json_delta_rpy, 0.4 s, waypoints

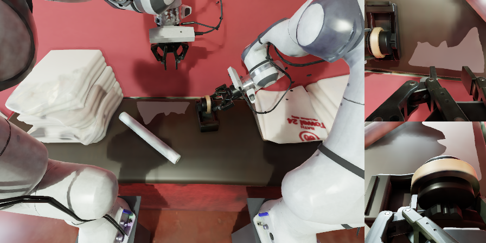R 517 -99 87, -10 82 -56, 99 12 0, 81. L 485 92 329, 0 1 -100, -11 99 0, 38. Camera -117 28 728, 63 3 -78, 2 -100 -2

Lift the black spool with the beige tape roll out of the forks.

{"right": {"position": {"x": -3.9, "y": 14.5, "z": -4.1}, "rotation": {"roll": -0.1, "pitch": 0.0, "yaw": 0.1}}, "left": {"position": {"x": 0.5, "y": -0.1, "z": 0.2}, "rotation": {"roll": 0.0, "pitch": -0.1, "yaw": -0.1}}}
